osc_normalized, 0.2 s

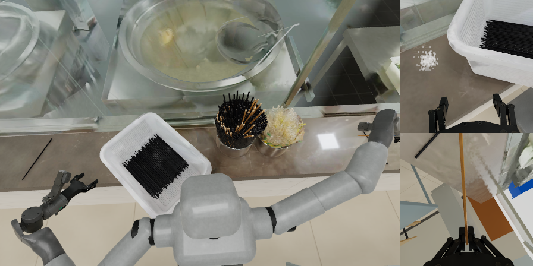R 300 -933 253, 2 -81 -59, 86 -29 43, 4. L 260 545 174, 71 -38 -59, -47 -88 -1, 72. Camera -27 30 1112, 45 -2 -89, -9 -100 -2

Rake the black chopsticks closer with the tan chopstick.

[-0.002, -0.082, 0.083, -0.300, 0.244, 0.026, 1.00, 0.000, 0.000, 0.000, 0.000, 0.000, 0.000, -1.00]
